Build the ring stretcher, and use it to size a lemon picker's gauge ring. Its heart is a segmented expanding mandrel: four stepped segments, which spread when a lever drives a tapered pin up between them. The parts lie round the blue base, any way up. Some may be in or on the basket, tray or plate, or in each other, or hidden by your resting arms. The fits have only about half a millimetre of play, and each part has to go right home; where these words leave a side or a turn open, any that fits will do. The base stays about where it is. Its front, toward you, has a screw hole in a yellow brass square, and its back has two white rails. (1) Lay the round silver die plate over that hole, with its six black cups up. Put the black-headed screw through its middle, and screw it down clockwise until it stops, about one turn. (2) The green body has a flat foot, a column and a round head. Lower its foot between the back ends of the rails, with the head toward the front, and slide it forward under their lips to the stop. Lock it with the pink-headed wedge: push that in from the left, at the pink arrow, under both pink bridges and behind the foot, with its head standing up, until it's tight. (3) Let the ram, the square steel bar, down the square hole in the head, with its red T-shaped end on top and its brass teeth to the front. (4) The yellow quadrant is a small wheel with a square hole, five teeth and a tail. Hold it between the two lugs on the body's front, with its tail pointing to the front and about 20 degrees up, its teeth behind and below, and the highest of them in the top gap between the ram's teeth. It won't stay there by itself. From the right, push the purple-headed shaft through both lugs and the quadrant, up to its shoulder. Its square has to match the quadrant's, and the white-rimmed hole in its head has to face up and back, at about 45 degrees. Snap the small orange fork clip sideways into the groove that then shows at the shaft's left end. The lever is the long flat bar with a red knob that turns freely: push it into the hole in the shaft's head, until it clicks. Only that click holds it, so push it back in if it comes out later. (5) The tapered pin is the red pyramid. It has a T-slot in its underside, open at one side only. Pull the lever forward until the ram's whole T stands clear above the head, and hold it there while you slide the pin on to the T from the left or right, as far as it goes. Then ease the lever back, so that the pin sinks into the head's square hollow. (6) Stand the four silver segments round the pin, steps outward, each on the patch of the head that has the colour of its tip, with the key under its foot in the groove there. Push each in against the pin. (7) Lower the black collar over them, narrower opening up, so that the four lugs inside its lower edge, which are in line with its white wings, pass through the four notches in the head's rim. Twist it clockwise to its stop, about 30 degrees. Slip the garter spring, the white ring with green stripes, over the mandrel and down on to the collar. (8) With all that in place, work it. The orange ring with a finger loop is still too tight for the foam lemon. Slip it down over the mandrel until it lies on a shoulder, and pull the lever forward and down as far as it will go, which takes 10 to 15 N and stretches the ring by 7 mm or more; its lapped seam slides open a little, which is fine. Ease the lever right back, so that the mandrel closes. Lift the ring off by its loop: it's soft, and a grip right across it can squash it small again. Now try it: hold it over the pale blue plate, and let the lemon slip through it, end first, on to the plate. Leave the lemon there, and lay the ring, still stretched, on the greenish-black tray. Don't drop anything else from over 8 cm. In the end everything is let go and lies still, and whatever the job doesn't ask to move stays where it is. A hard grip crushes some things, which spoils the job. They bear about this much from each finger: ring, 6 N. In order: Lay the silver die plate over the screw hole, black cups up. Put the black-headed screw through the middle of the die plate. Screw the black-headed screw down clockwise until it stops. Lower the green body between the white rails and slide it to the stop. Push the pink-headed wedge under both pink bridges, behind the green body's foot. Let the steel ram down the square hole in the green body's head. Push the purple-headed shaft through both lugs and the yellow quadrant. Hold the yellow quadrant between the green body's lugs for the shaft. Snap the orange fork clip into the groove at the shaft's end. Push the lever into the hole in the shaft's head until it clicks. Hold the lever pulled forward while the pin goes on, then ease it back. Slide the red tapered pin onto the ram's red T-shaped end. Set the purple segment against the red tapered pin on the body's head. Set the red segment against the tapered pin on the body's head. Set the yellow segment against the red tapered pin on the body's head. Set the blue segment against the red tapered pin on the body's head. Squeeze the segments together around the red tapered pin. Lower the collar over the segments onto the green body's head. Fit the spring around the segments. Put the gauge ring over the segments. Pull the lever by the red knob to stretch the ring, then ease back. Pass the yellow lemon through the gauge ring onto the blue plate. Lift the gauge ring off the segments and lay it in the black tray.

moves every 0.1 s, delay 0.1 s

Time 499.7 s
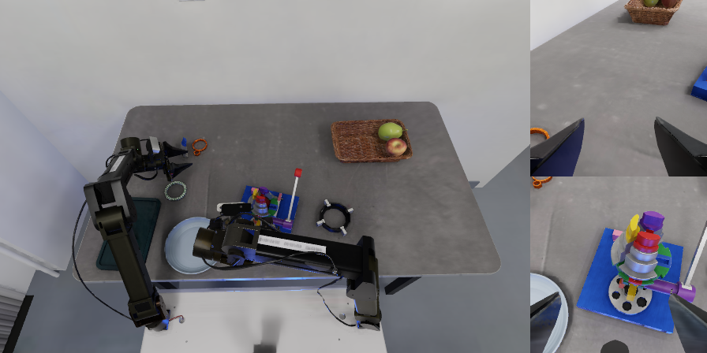C558 R482687335501569572600499499084 L424720411586532538540501409054

L475515527501494498500
L474515528502494498500
L474517527501494498500
L483511517501496499500
L485510513501497499500
